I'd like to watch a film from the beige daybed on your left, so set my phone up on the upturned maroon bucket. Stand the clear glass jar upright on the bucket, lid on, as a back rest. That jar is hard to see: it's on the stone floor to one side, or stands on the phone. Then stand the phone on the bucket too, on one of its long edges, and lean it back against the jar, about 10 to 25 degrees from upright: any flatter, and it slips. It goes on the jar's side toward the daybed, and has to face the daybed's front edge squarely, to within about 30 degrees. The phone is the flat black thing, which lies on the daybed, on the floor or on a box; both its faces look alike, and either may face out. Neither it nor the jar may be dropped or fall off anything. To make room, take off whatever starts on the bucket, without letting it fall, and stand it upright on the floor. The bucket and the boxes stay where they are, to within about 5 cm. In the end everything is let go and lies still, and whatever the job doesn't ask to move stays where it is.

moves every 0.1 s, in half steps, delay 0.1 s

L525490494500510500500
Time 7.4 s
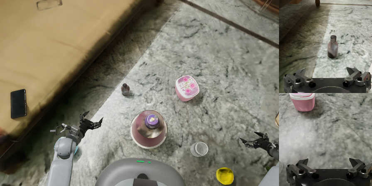C568 R661789293483585550594499533097e611727191 L433784326533559573591500459097e408729183

L552482486498520502500
L568476481498526502500
L570474481498528502500
L566476481498526502500
L566474483500526502500
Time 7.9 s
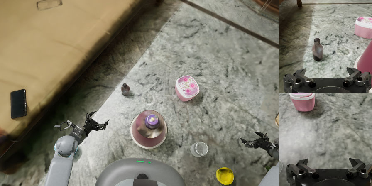C568 R661789293483585550594499533097e611727191 L446779323545561565582500443097e403727186

L570474483500528500500
L566474483498526500500e461484535
L566474483498526502500e462484539
L570474483498528502500
L568474483498526502500
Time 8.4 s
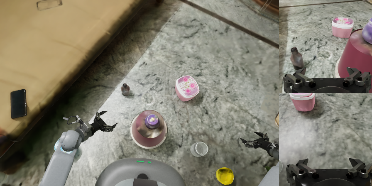C568 R661789293483585550594499533097e611727191 L464772318560562551565500424097e394724195

L566474483500526502500
L568474481500528502500
L564476482498526502500
L566476483498526502500
L568474481500526502500e480490566
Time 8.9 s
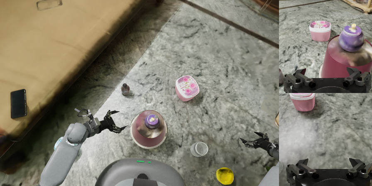C568 R661789293483585550594499533097e611727191 L480766314569564535546500411097e390723207

L566474481500526502500e482488566
L556480483498524502500
L548484486498520500500
L537488492500514500500
L529490493500512502500
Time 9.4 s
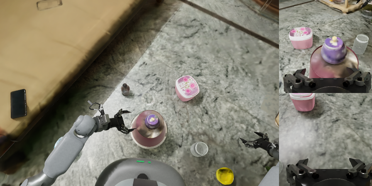C568 R661789293483585550594499533097e611727191 L493761311573564522529499404097e388722220

L523492492498510502500e495492533
L515496495500506500500e492490524
L510498498500504500500
L512498496500506500500
L514494496
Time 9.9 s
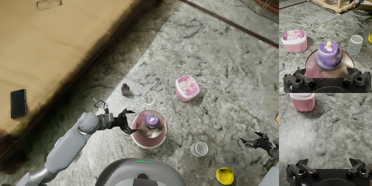C568 R661789293483585550594499533097e611727191 L498759309575565517522499403097e388721226

L514496496498506502500
L515496495498506500500e496492525
L510496500e493488519
hold
hold
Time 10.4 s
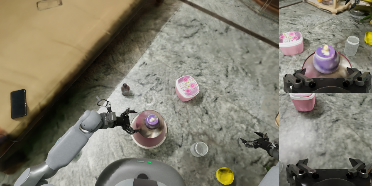C568 R661789293483585550594499533097e611727191 L500758309575565514519498402097e388721230

hold
hold
L523516502
L545532505
L555542503500502500500
L550542506
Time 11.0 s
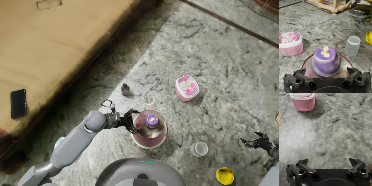C568 R661789293483585550594499533097e611727191 L506762309575565514519499402097e391723232

L546538507
L544534507
L540534508e526514522
L540534508e526512522
L535532504
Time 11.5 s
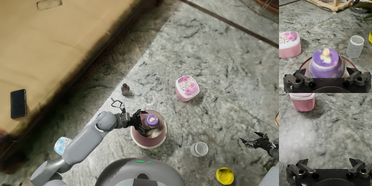C568 R661789293483585550594499533097e611727191 L518772312575565514519499402097e400729236

L533528505
L519516503
L506506501
L500500502500500500460
L500500500500500500460
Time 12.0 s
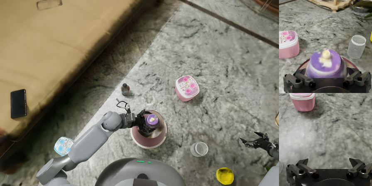C568 R661789293483585550594499533097e611727191 L522776312575565514519499402087e403731238

L500500500500500500460
L500500500500500500460
L500500500500500500460
L502500500500500500460
L502476500
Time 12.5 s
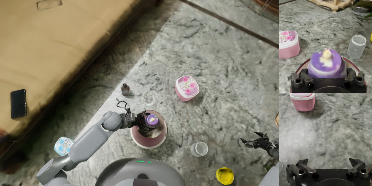C568 R661789293483585550594499533097e611727191 L522776312575565514519499402077e403731239

L500450500
L500440502
L500450502
L502474500
L502488502
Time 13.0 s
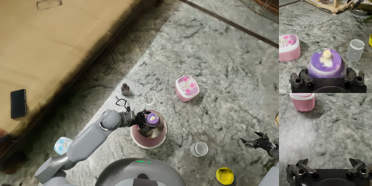C568 R661789293483585550594499533097e611727191 L522766312575565514519499402077e402730240

Le493494507
Le493494507
hold
hold
hold
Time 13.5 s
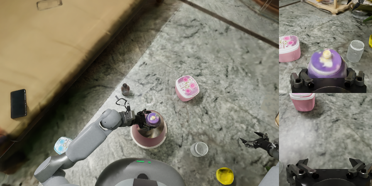C568 R661789293483585550594499533097e612726190 L522766312575565514519499402077e400728240

L470500503500498500490
L442500507500496500490
L425502510500494502490
Re519478481 L426500508500494500490
Re524474476 L426500506500494500490
R505504491 L454502503
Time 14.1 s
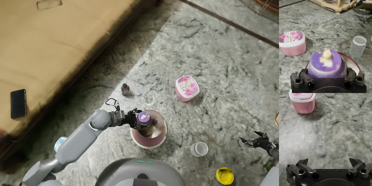C568 R661789293483585550594499533097e613725189 L505766314574565517523499403077e392723235

L456500503500496500490e464468490
R498498502 L442498503500494498490e455458483
R498500502e518478483 L420504509500494502490
R500502500e521474480 L454502505
R503504493 L455506507500496500490
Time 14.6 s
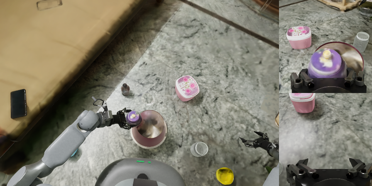C568 R661789293483585550594499533097e615722187 L492766316573565520527500404077e383715230

L440508506498494498490
L420514509498492502490
L450508506
Re516480487 L456518505500494500490
Re516478487 L446528507500492498490
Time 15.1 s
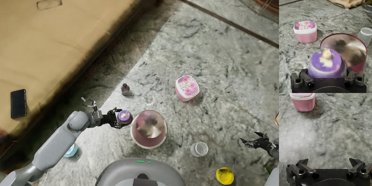C568 R661789293483585550594500533097e617721186 L480767317573565523531500405077e377709225

R501502496 L428540507498492500490e479472481
L454524505e487480492
L461534506500494502490
L461548506500492500490
L448564504498490500490
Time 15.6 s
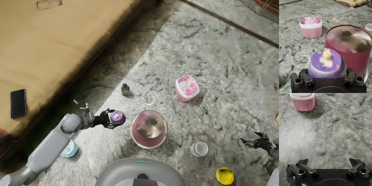C568 R661789292483585550594499533097e618719184 L469775318572565526535500406077e375706222

Re513484492 L466540503498494500490
Re513482492 L474544504498494502490
L479556505500494500490
L472574502500494500490
L478548502
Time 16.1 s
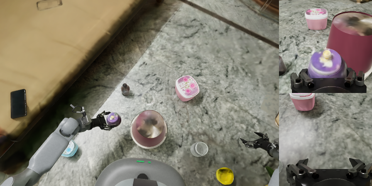C568 R661789292483585549594499533097e619717183 L462788319570565530540500408077e377709220

R481508495502494502500 L480546503498494500490
R465516485502488502500 L483558505500494500490
R456524479501486504500 L478576502498492500490
R471514486500492502500e503490483 L484548503
R463518484502488502500e503490479 L483544505500496500490
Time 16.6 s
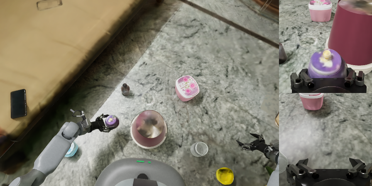C568 R655792290479584549592500540097e618717180 L457802319568565532544499410077e381714219

R450526476502480502500 L481554507502496500490
R436534470501478504500 L478572500498492500490
R454524479501486504500 L482552501498494500490
R452524479501486504500 L482548503500496500490
R443526475503482504500 L481556505500494500490
